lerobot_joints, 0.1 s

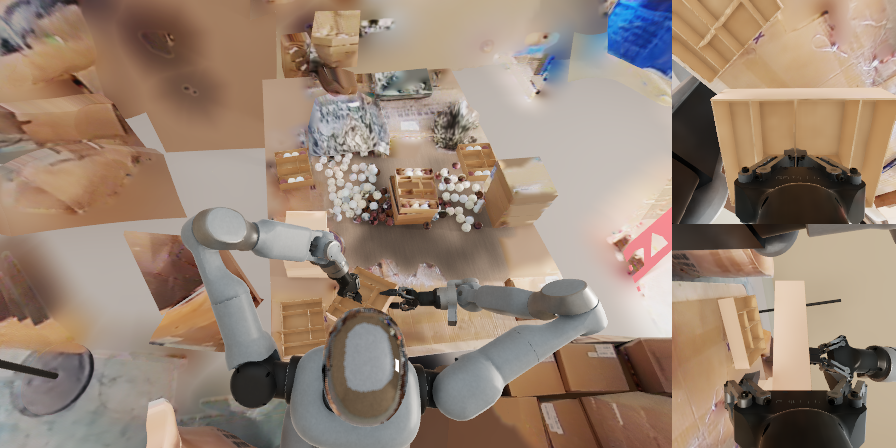R joints 40 35 -132 104 -43 27 53, 311 -96 214, -2 98 -22, 12 22 97, 87. L joints 126 65 -64 -112 113 0 -34, 301 -22 203, -25 -45 -85, 87 -49 0, 2. Camera -108 40 1422, 51 3 -86, 7 -100 0
{"right_j1.pos": 39.6, "right_j2.pos": 35.2, "right_j3.pos": -132.1, "right_j4.pos": 104.1, "right_j5.pos": -43.0, "right_j6.pos": 26.7, "right_j7.pos": 52.7, "right_grip.pos": 85, "left_j1.pos": 125.5, "left_j2.pos": 65.1, "left_j3.pos": -64.5, "left_j4.pos": -111.8, "left_j5.pos": 112.6, "left_j6.pos": 0.3, "left_j7.pos": -34.0, "left_grip.pos": 2}

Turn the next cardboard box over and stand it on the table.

{"right_j1.pos": 39.2, "right_j2.pos": 34.6, "right_j3.pos": -131.8, "right_j4.pos": 103.9, "right_j5.pos": -43.0, "right_j6.pos": 26.6, "right_j7.pos": 53.0, "right_grip.pos": 86, "left_j1.pos": 125.5, "left_j2.pos": 65.1, "left_j3.pos": -64.5, "left_j4.pos": -111.8, "left_j5.pos": 112.6, "left_j6.pos": 0.3, "left_j7.pos": -34.0, "left_grip.pos": 0}
